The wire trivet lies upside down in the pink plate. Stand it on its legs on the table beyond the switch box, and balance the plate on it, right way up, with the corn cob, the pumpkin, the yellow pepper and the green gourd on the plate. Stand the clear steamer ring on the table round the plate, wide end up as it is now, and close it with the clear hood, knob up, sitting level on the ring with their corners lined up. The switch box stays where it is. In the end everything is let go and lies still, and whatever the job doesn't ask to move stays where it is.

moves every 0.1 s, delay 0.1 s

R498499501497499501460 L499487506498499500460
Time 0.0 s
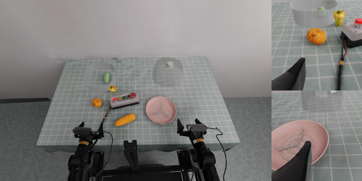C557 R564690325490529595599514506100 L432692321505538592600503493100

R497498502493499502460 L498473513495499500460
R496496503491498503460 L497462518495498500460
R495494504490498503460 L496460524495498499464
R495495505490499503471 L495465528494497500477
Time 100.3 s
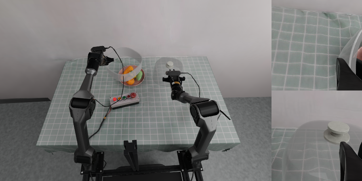C557 R554684411501514599600499500017 L445674421504578562600494502010

L532504512502510500491
L524500508502507500491
L516502503503504499491
L509503501503502499491
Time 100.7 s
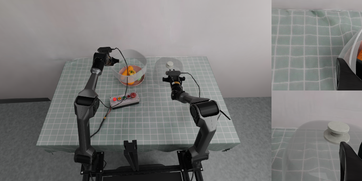C557 R554684411501514599600499500017 L452679424508580560600494494010

L506505501504501499491
L505501502505501499491
L506497502505501499491
L505492502506501499491
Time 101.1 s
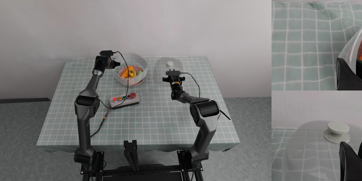C557 R554684411501514599600499500017 L452686423508580559600494494010

L505490502506501499491
L505491502505501499491
L505490502505501499491
L505490502505501499491
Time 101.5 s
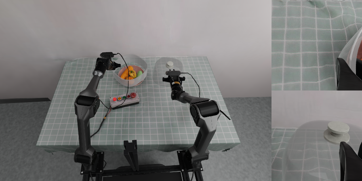C557 R554684411501514599600499500017 L453689424508580559600494493010

L505488501505501499491
L505486501505501499491
L505484501505501499491
L504483502505501499491
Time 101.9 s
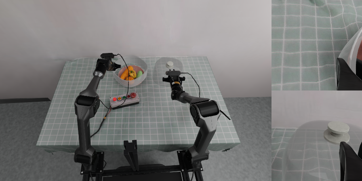C557 R554684411501514599600499500017 L453690423509580559600494493010

L504482502505501499491
L504482502505501499491
L504484501505501499491
L503489501503500499491
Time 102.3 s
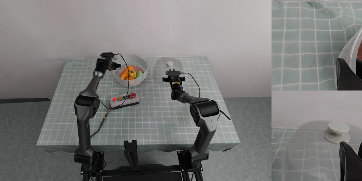C557 R554684411501514599600499500017 L453687424509578562600494492010

L502496501
L500500500
hold
hold
R500500500500500500540 L500509501
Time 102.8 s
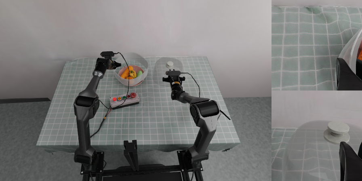C557 R554684411501514599600499500017 L454686424510577563599494492010

R500500500500500500540 L501518501500500501491
R500499504500503500535 L501522501
R499499508500506500516 L501523500
R498499513501509500506 L499521501
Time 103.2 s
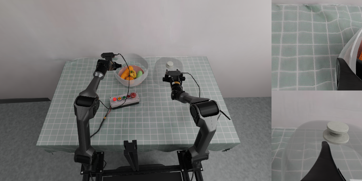C557 R555684411503514599600499497066 L455690424510577563599493492010

R495500517501510500500 L498520501
R496502522500511500500 L498522501
R498503526500510500500 L498523500
R500503527500507500500 L498527500
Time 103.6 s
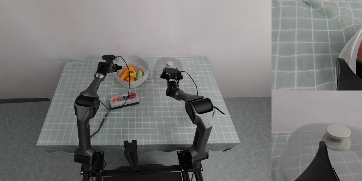C557 R554685417514514598599500486067 L455693424510577563599493492010

R502503525500503499500 L498528500
R501503522 L498527500
R499503515 L499521500
R501503513 L499518500
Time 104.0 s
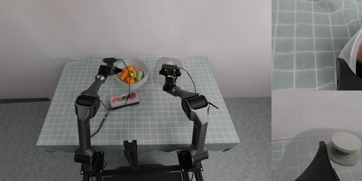C557 R553686424518513598598500482067 L455700424510577563599493492010

R502502512 L499516501
R502502512 L499516501
R502502512 L499517500
R502503511 L499518499
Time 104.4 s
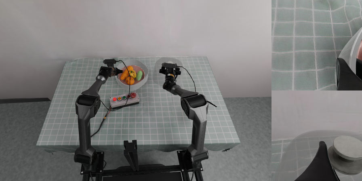C557 R554686427518513597598500482067 L455703424510577564599493492010

R501503511 L498517499
R501502510 L498516500
R501501507 L499512500
R500501504 L498510499
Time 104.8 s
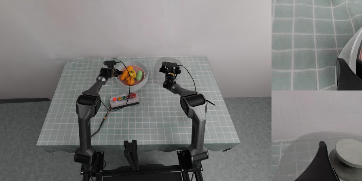C557 R554687430518513597598499482067 L455706424510577563599493492010

R500501503 L498508499
R500501503 L498507499
R500501503 L498507499
R500501502 L498507499
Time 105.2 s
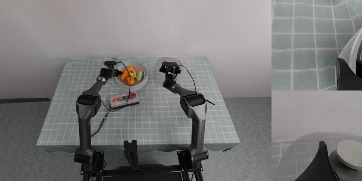C557 R554687430518514597598499482067 L455706424510577563599493492010

L499506499
L499505499
L499503500
hold
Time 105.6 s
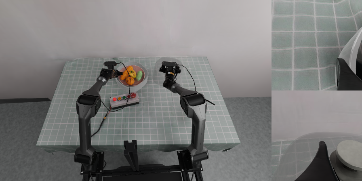C557 R554687431517514597598499483067 L454708424509577563600494492010

hold
hold
R500500500500500500460 L500501500500500500514
R500500500500500500460 L500501500500500500508
R500500500500500500460
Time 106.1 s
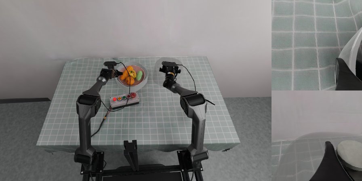C557 R554687431517514597598499483042 L455707424510576564600494493019

R500500500500500500460 L500502499
R500500500500500500460 L500502498
R500500500500500500460 L500502498
L500502498
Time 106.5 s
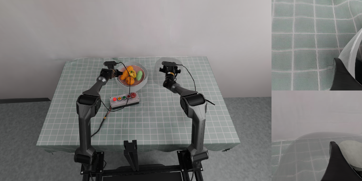C557 R554687431517514597598499483042 L454707424510576564600494493017

L500502498
L500502499
L500502499
L500502499
R500478500501500500490 L499489496
R501456500502501500490 L499476493
R501436500503501500490 L500464489
R501417500506501501490 L500455488502501499500
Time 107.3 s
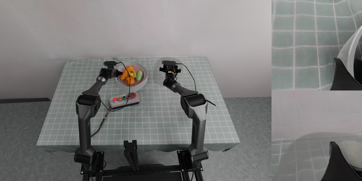C557 R554684431517519597598498483042 L454703422509578562600495493017

R502427499508501501490 L501466491
R499425497509500500490 L504470488502503499500
R495424496507498500490 L507471483501505498500
R480437494506492500490 L510470478502507498500
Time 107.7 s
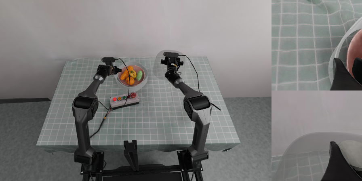C557 R554666432517515597599499483042 L454693419511576564599495489017

R468448491506487500490 L512468477504509497500
R467462490506487501490 L511475481504507498500
R460472491506485501490 L510477482504507498500
R457474490506483501490 L510476481505507497500
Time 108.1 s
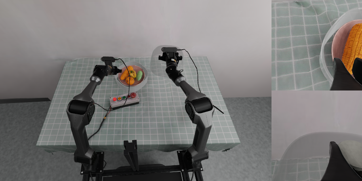C557 R545658431504514599600500496042 L457684412518575564598493481017

R461474490507485501490 L509477483505507497500
R460475488507484500490 L509475483506507497500
R458474488507483501490 L509475481506507497500
R461475488507485501490 L508477482506506498500
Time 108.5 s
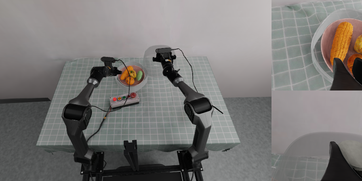C557 R532657429485512598599501515042 L460678405525572565596492472017

R459474488507484502490 L508476481507506498500
R457472488508483502490 L508476479507506497500
R460472490508484503490 L507478481507506497500
R457471490508484503490 L507477480507506497500
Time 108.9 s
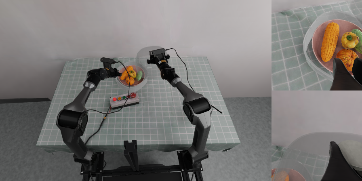C557 R519657427468512594595501532042 L462672398531568567593492464017

R454470489509483503490 L506477479508506498500
R457470489509483503490 L505479480507505498500
R454470487509482504490 L505479478508505498500
R452469486509480505490 L505479477508505498500
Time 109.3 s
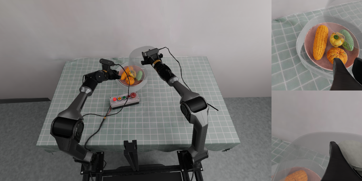C557 R507656426454511588589500546042 L464666391537563568590494457017

R454469486509481505490 L504481478508504498500
R451471484508479505490 L504481477508504498500
R451474483507479504490 L503482476508504498500
R453477482506480504490 L503483477508504498500
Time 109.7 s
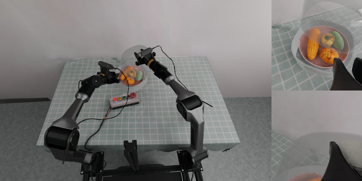C557 R494655425439506579579499561042 L465661383542557571587496451017

R465487483503485502490 L502485481507503498500
R478493486502490501490 L501488486506502498500
R487496489501494500490 L501490489505501498500
R491495491501495500490 L500492491505501499500
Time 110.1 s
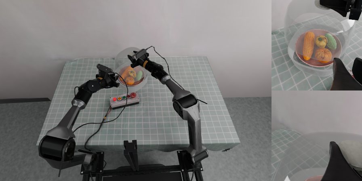C557 R486658423431508572572499570042 L465657377545553572585499448017

R492494491501496501490 L500493493504500499500
R492493491501496501490 L500493494503500499500
R493492490501496502490 L500494495503500498500
R492492490501496502490 L500494495503500498500
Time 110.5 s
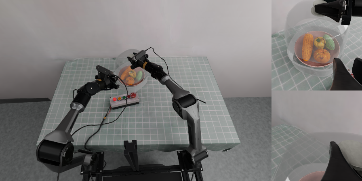C557 R486662423430510571571499570042 L465656375546551573584500446017

R492492490502496501490 L500495495503500498500
R492491491502496501490 L499494496
R492489491502496502490 L499495498
R492486491502496503490 L499496499
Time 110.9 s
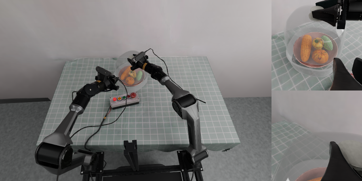C557 R485664422430512570571498571042 L466655373547549573584501445017

R493484491502496503490 L499497500
R493483491502496503490 L499497500
R493482491503497503490 L499497500
R494482491503497503490 L499497500
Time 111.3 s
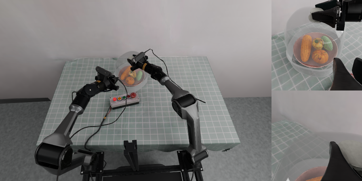C557 R485665422429513570570498571042 L466655373547549573584501445017

R495483492502497503490 L499497500
R497485494502498502490
R499489497
R500494499
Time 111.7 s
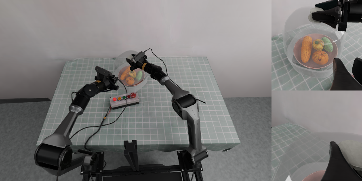C557 R483662420427510568568499573042 L465654373547548574584500446017

R500498500
hold
hold
R499506502499500499490
R499511503497500498490
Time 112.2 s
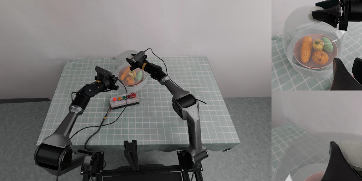C557 R483661420427510568568498573042 L465654373547548574584500446017

R499514504497500497490
R500516504497500498490
R500517504
R501517504
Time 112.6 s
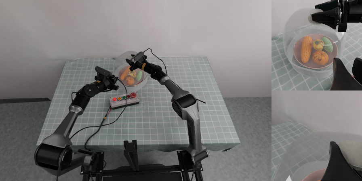C557 R483663420427512567567499574042 L465654373547548574584500446017

R501517504
R501518503
R502519503
R502516502
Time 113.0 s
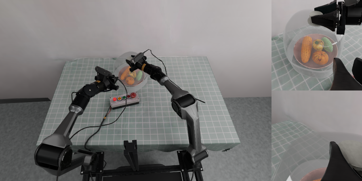C557 R483665420427512567567498574042 L465654373547548574584500446017

R502513502
R502511502
R502510502
R502510502
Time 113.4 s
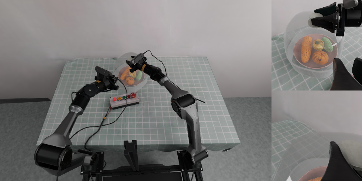C557 R483666420427512567567498574042 L465654373547548574584500446017

R501509502
R501506502
R501503501
hold
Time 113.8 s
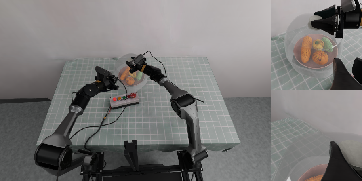C557 R482668421427513567567499574042 L465654373547548574584500446017

hold
R500501500500500500526
R500501500500500499526
R500501500500500499522
R501503501
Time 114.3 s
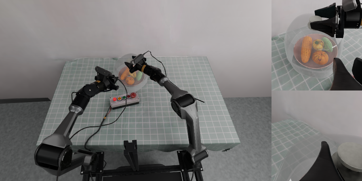C557 R482667420426512567567499574067 L465654373547548574584500446017

R501504501
R501504501
R501504501
R501503502
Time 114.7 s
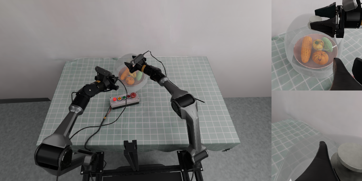C557 R482667420426512566567499574067 L465654373547548574584500446017

R501503502
R512499492
R522495482
R528492477
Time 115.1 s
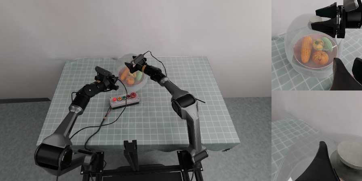C557 R485668418427514567567498574067 L465654373547548574584500446017

R520492483
R515493484
R513495484
R513497484
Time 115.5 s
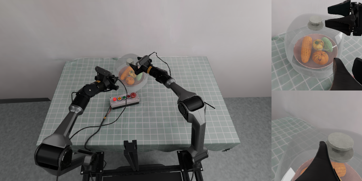C557 R491665413428514568568498573067 L465654373547548574584500446017

R512496487
R510497489
R508498490
R506498491
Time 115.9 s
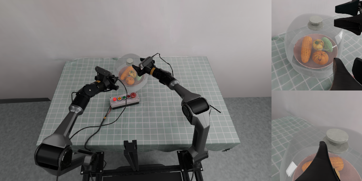C557 R495663410428514568568497573067 L465654373547548574584500446017

R506498491
R506498492
R506498492
R504499494
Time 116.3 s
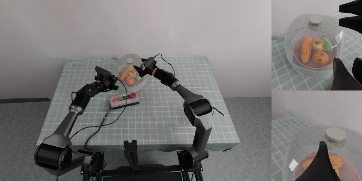C557 R498662407428514568568498573067 L465654373547548574584500446017

R501501495
R500502497
R499501497
R499501497
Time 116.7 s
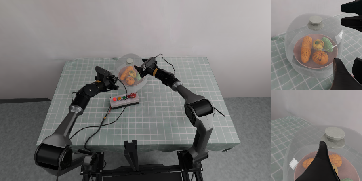C557 R498662407428514568568497573067 L465654373547548574584500446017

R499501497
R500501498
hold
hold
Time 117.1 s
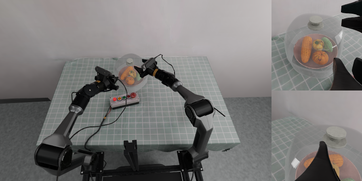C557 R498662406427513567567498574067 L465654373547548574584500446017

hold
hold
hold
hold
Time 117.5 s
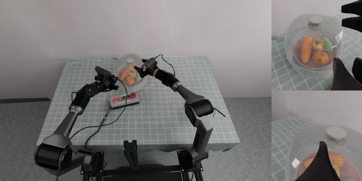C557 R498662406427513567567499574067 L465654373547548574584500446017

hold
hold
hold
hold
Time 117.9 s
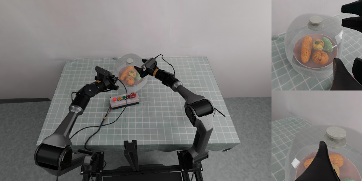C557 R498662406427513567567499574067 L465654373547548574584500446017

hold
hold
hold
hold
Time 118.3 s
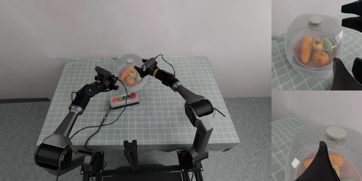C557 R498662406427513567567499574067 L465654373547548574584500446017

done
